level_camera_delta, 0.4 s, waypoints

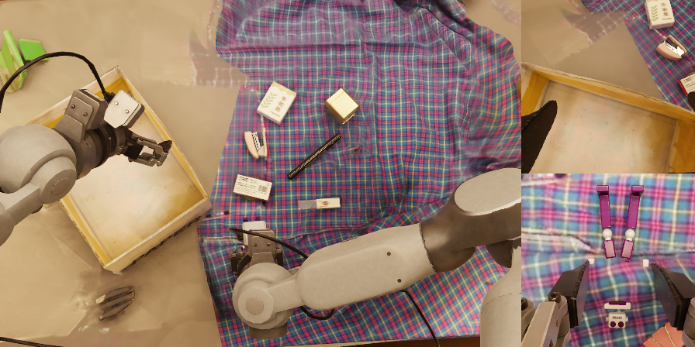R -10 1225 134, -3 95 30, 100 0 9, 52. L -191 1010 316, 28 87 41, 83 0 -56, 100. Camera 1238, 0 97 23, 100 0 0

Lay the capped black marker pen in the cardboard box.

R499428501500500500499 L500500500500500500500
